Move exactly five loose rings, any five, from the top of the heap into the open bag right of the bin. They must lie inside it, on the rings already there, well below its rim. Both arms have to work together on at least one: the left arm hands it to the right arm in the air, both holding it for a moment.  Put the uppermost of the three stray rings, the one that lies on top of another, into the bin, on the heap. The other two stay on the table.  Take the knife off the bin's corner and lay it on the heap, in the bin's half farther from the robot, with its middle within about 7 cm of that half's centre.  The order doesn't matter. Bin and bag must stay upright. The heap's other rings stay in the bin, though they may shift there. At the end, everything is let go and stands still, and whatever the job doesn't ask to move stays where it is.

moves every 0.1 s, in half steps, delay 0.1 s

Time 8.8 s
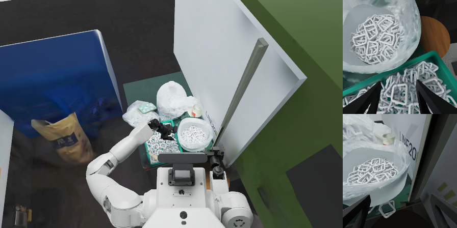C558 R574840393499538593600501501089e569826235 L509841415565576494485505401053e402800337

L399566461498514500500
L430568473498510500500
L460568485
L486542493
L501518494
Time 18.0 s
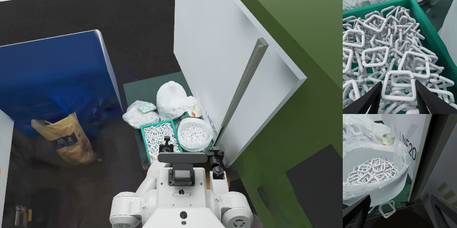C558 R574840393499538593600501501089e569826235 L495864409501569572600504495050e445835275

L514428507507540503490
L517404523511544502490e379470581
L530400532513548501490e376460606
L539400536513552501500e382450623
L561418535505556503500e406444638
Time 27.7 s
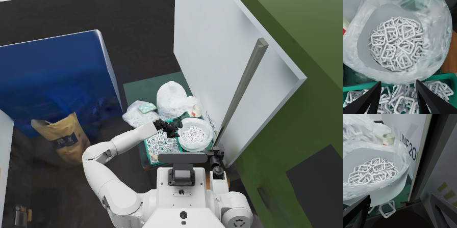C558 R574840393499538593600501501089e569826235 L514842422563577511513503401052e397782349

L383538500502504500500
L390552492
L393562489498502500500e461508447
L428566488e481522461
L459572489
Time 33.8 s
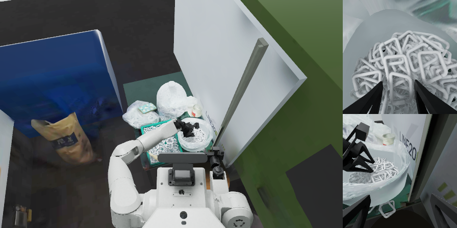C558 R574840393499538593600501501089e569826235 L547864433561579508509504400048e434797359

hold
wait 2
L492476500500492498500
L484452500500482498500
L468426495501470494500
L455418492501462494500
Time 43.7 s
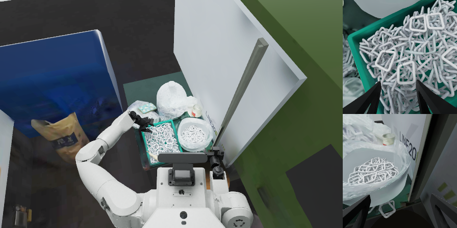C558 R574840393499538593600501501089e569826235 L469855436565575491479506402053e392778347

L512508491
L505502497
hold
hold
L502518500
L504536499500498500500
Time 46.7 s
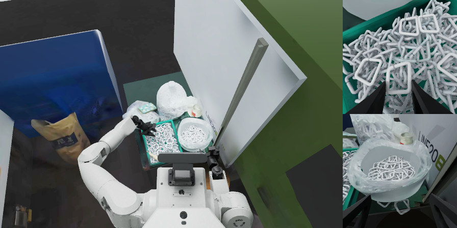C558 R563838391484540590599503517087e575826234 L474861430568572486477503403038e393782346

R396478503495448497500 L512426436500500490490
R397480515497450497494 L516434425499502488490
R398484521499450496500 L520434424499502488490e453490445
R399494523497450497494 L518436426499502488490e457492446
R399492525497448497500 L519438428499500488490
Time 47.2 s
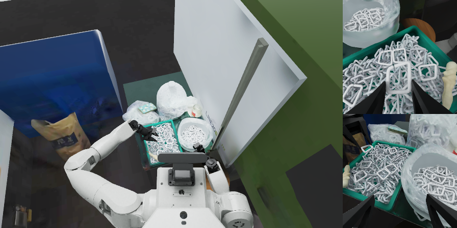C558 R534834390445544571580504560077e594828249 L479845412575564484475504403038e380777335

R393490526497446495494e545508646 L512452442498500492490
R385490528497442495500e537504662 L507458457499500494490
R375490528499438494495e524500677 L501470487
R363490529498434492500e511492694 L497480505
R373490529498438492500e501488684 L496484511
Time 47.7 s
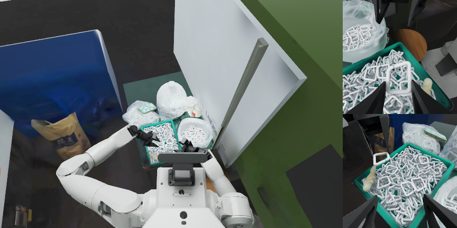C558 R510833393422547543551506586067e602830276 L483836397579559482474504403038e374775327

R383490526498442492500e493484676 L498486511
R415492523499456494500e494484637 L498486511
R445492521501470494500e495486597 L498484511
R473492518501484496500e497490558 L498488509
R495492515 L497494505
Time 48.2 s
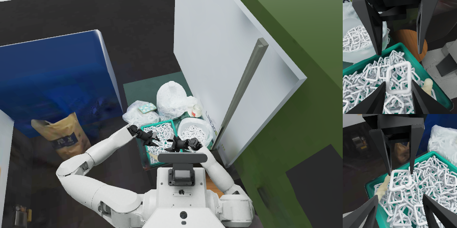C558 R493832396415550518525506597066e601829298 L483835398579559482475504403038e374775327

R503502503 L498496502
R499506496 L500496502
R500504498
hold
hold
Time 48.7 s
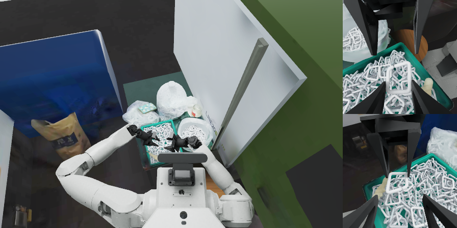C558 R493831397415550518524506597066e601828301 L483835398579559483475505403038e374774327

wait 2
R484508500
R467516497
R459516499
R457506501
R475496506502500502460
R491494506502500502460
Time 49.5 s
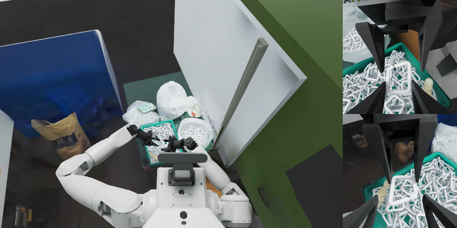C558 R487836396416551517524507597058e597829302 L483834398579559483475505403038e374774327

R499494506502500502474
R498494498500498502487
R498496498500500502487
R498496498498500502487
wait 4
L500500500500502500516
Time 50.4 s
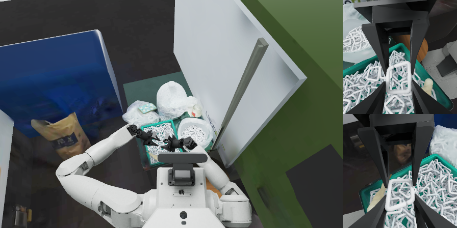C558 R486835397416551519525505597038e596830302 L483834398579559483475505403038e374774327

L500502500500502500516
L500500500500500500512
hold
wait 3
R529496500502512498490 L477508505501506504500
R557492499502522498490 L453512509502512510500
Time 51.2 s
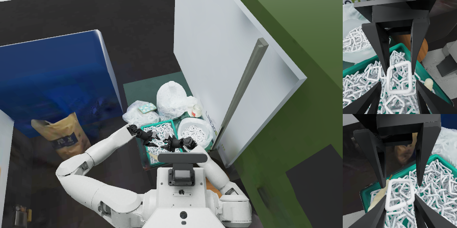C558 R487835397416550520526506596038e596830301 L483834398579559482474504403052e373774327

R584500516500534500490 L447532492506518517500
R599514539498542500490 L450552462507524521500
R601520549496544499490 L475564436506524519500
R592516545496540501490 L499564422505522515500
R589510548498540502490 L510558442504514507500
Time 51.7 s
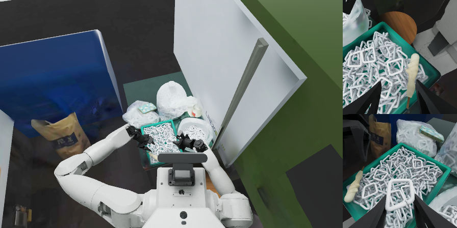C558 R510835408428551547556504582038e597831288 L472845392564572473457505410052e373773326

R587510550498542502490 L505556468500506502500
R588512552498542502490 L502536489e508524492
R588514552498542502490 L501514496e505516493
R572538555496540499490 L503504495
R552562558491536496490
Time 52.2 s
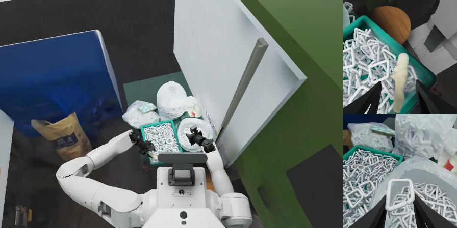C558 R535837423451550571583503555038e589834282 L473853385561573471453504412052e373776324

R511586551485522495490e456506532
R486592546483512496490e463502545
R485572534489506496490
R497558521495504497490
R498534509500502498515
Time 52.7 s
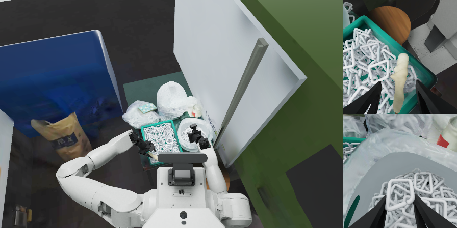C558 R538857433464560572591505541038e580835288 L473854385562573471453504412052e373776324

R500520502500500498515
R498506500500500500511
hold
hold
hold
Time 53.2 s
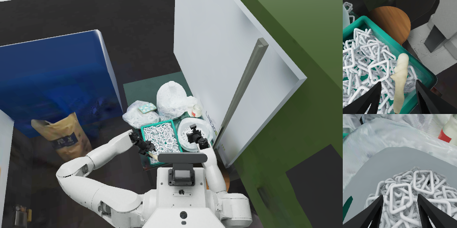C558 R538860434465560572591505541051e579835288 L473854385562573471453504412052e373776324

R503472493505502503500
R505446487509504504500
R510416473516504507500
R514402464521506510500
R527416439518506508507
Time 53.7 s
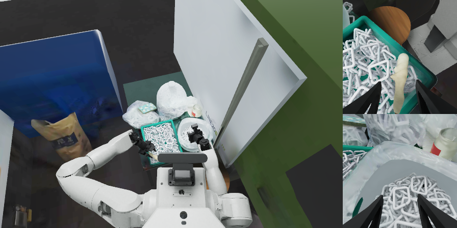C558 R540848431465553577592504539051e579835283 L473854385562573471453504412052e373776324

R537440418512506508507
R546476397505504505506
R553500390
R556510385500502498500e546468375
R559510382500502500500e545460371
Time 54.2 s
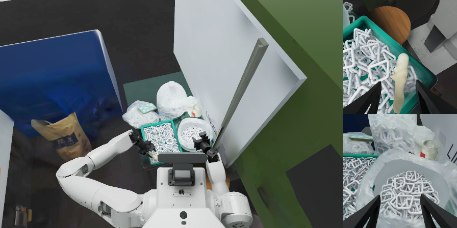C558 R550836411466543583593506535059e582833260 L473854385562573471453504412052e373776324

R556526385502504500505e530454368
R557544389502508500505e516450369
R537540418498506500500e507460404
R527574447496516499500e470476433
R517602476498528498500
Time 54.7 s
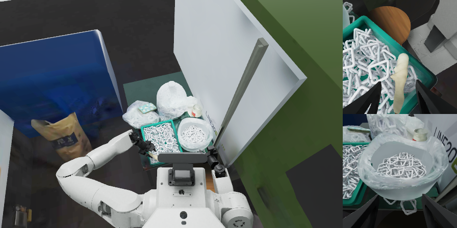C558 R561842391471542586595505530063e585826237 L473854385562573471453504412052e373776324

R508618500498532498505
R493618506497528503505
R498588527498518500500
R500560545500510500500
R497530560
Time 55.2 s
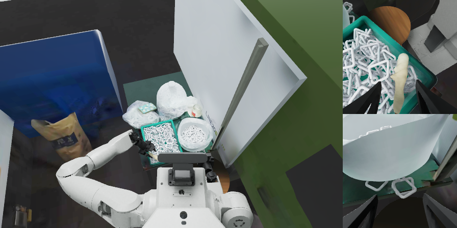C558 R562868392489544589599505509067e571827236 L473854385562573471453504412052e373776324

R500520564
R501512539
R502502516
hold
R503502495
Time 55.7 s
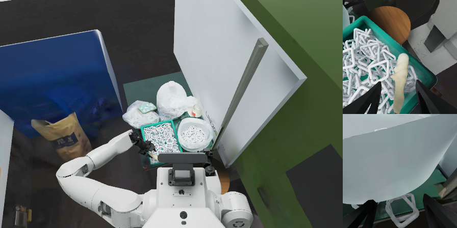C558 R562871402490543590600504509067e570831245 L473854385562573471453504412052e373776324

hold
hold
hold
hold
R502504502500506500500
R504510501500510500500
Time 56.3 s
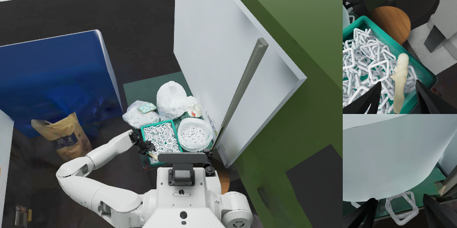C558 R563872401491543590600504508067e570830245 L473854385562573471453504412052e373776324

R500512498500510502500
R498516498
R498518498
R498516498e517500502
R498516500e519502504
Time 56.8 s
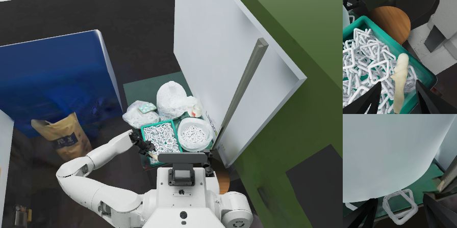C558 R563874401497543590600504502067e567830245 L473854385562573471453504412052e373776324

R496516501
R504514501
R502512502
R500512502
R500516500
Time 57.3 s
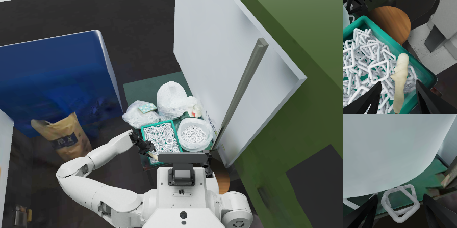C558 R563877401497543590600504502067e568831245 L473854385562573471453504412052e373776324

R500516500
R500518500
R500500500500500500500
R500500500
hold
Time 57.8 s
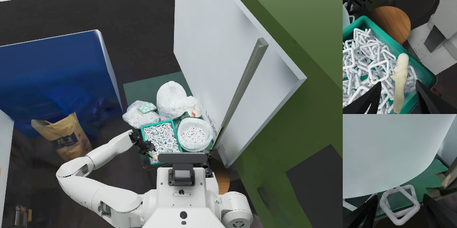C558 R563878401497541591600504502067e568831246 L473854385562573471453504412052e373776324

hold
hold
R498500498 L500516500
R498494498496498501500 L502532500
R500496498 L502540498
R500498500 L503542493
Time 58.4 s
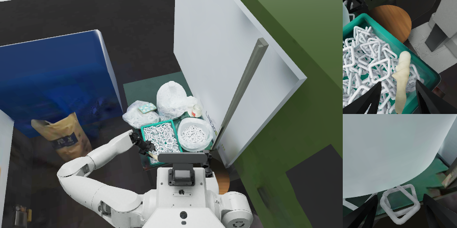C558 R563878401497543590600504502067e568831246 L473856386562573471452505412052e374777324

L501528494498500500460
L500516498500500500460
R500500500500500502460 L500506500500500500462
R500500500500500502460 L500504500500500500479
R498500500500500500467 L500502500500500500480
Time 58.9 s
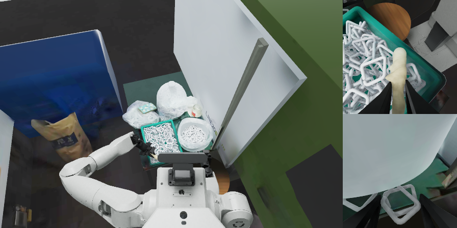C558 R563878401496543590600504502057e568831246 L474861385561573470452504412020e375779325

R500500500500500500467 L498502498500500500480
R500500500500500500467
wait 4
R500496498 L500476502500490500490
R502490498 L501452504500482500490
R507478478500494500490 L500440535500470500490
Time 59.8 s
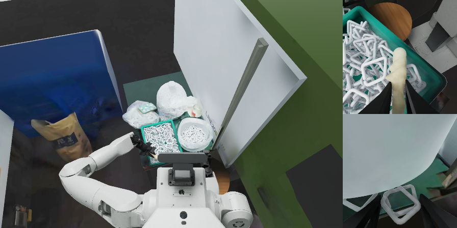C558 R563878401496543590600504502057e568831246 L474861385562573471454504411020e375779324

R512470454498488500490 L498442572500462502490
R505458431493480497490 L501466596500462502490
R488448421491476496490 L508484607502466500490
R451438437491474498490 L511496612502468500490
R422438456492474500490 L516496607500468498490e540536530
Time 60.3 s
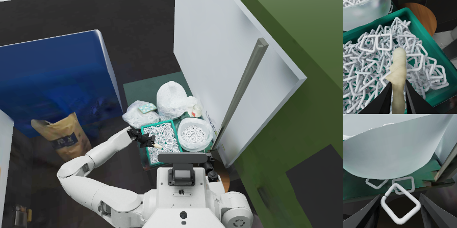C558 R561867388483547587599504517057e578826235 L474852404567574493485504401020e375778325

R406440476494472499490 L516492609502468498490e542538530
R409438488495474497490 L516496607502466498490
R403454507495474497490 L513538567498478498490
R406464527497474497490 L511562541498488498490
R406478548497474497490 L508562519498494500490
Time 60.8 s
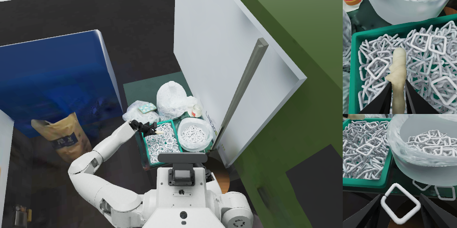C558 R536855383464554576592506540057e583826237 L475853429567573512511505401020e384785333

R409488560497476497490 L506556501
R410496563495476495490 L505532497500500500522
R408494564495476495490 L504512501500500498522
R412498563497478495490 L500504502500500500519
R417506560499480494490e485518608
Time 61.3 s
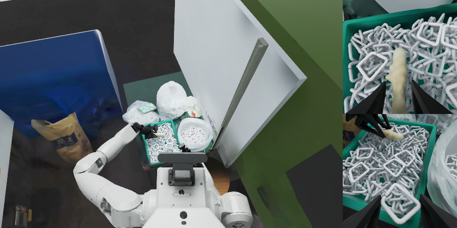C558 R513854394450559564581506558057e583833259 L476863430567574512513504401039e388789334

R452526540500488498490
R486538522
R507536503500502498515
R503526493498500498515
R499508496500500500513
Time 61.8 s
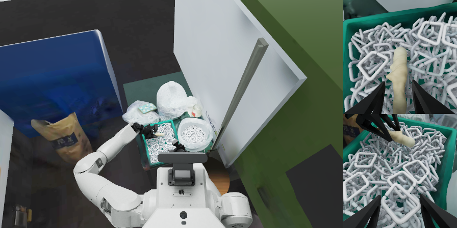C558 R504860401446560559577506564062e581835271 L476864430567574512513504401040e388789334

hold
hold
hold
R501476494502500502500 L494474499501500496500
R503452487505500503500 L487450497501500494500
R507432459508500506500 L456432496502500489500
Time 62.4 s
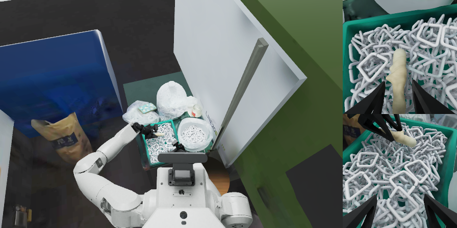C558 R504857400445558560576505564070e581835269 L477861429568573512512504401040e387788333

R515432437508502508500 L423428495504500489500
R518442418506502507500 L403436495502498491500
R517448410506500507500 L400442492502498491500
R514456425506500507500 L422456489502498491500
R513466440505500505500 L440466487501498494500
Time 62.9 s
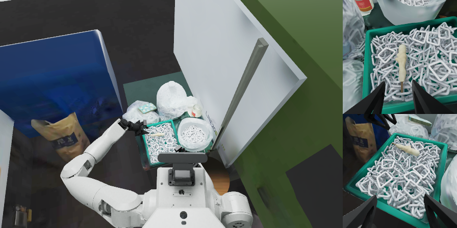C558 R506841384442550564576506565070e586831254 L460844429575565513513505401040e377780326

R509486469 L469486491e487496480
R506496490 L492496494e498506490
R505498503 L505506493
R502498502 L506508492
L503506495
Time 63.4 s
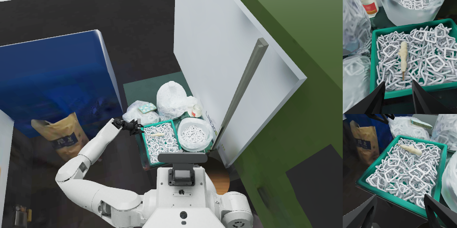C558 R508838378441548565576506565070e588829247 L454840428576563515514506401040e373778322

L499502496
hold
hold
hold
hold
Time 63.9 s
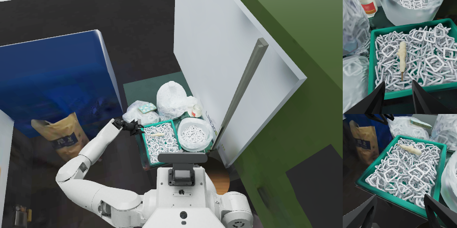C558 R508838378441549565576506565070e589829247 L454840428576563514514506401040e374778322

hold
hold
hold
hold
hold
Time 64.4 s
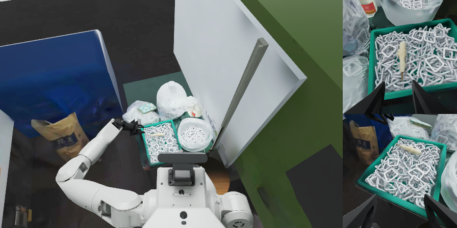C558 R508838378441549565576506565070e589829247 L454840428576563514514506401040e374778322

hold
hold
hold
hold
hold
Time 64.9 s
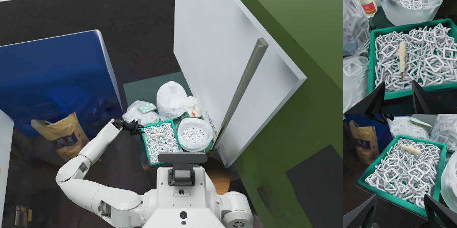C558 R508838378441549565576506565070e589829247 L454840428576563514514506401040e374778322

done
